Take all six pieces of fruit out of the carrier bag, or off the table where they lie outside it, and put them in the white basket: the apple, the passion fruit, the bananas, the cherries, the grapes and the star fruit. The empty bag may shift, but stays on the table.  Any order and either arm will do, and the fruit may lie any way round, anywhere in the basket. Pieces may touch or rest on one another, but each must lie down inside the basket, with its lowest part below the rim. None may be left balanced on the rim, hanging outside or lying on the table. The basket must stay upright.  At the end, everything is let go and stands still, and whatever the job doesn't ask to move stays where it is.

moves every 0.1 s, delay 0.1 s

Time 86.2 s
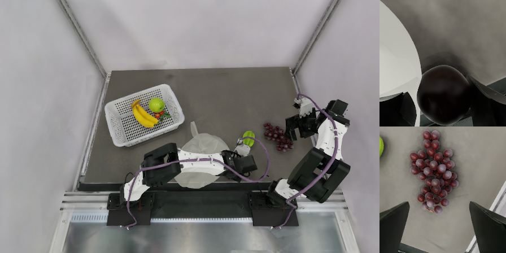C560 R609710363475579557592502539086 L540739327525587543586500449061

L495505499
L495505499
L495504499
L495504499
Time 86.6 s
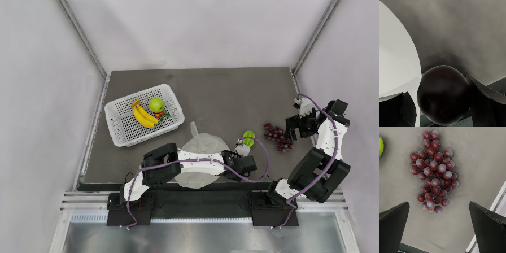C560 R609710363475579557592502539086 L541739327525587543586500449061

L495505499
L495505499
L495494499500500503490
L495483499500499503490
L494466499499497505490
L494448501499495506490
L490428503498492506490
L487416506498489504490
L472422508497487506490
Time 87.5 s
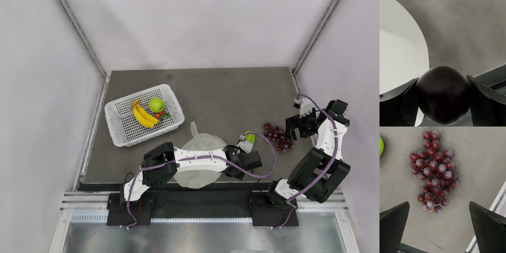C560 R609710363475579557592502539086 L540728327519589542587504451061

L459430509496485507490
L451444513496485507490
L449449514497486505490
L451450515498487501490
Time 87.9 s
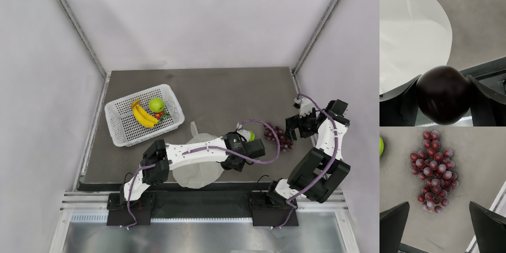C560 R609710363475579557592502539086 L532715330507591540591510461061

L455448515499488497490
L455453515499489496490
L453462515498490497490
L452471515497491498490
